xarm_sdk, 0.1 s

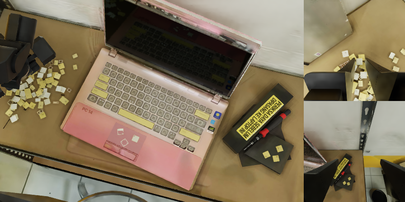R 356 -311 263, 74 1 -67, 0 -100 -1, 85. L 361 402 25, 20 38 -91, 83 -56 -5, 20. Camera 127 -4 877, 27 7 -96, 25 -97 0
right.set_servo_cartesian([356.1, -311.0, 263.3, -179.0, -48.0, -0.8])
right.set_gripper_position(841)
left.set_servo_cartesian([361.0, 402.5, 25.5, -176.8, -24.9, 54.7])
left.set_gripper_position(195)

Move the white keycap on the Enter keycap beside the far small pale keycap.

right.set_servo_cartesian([356.0, -311.0, 263.2, -178.9, -48.0, -0.9])
left.set_servo_cartesian([360.4, 403.3, 21.4, -176.8, -24.9, 54.7])
left.set_gripper_position(196)
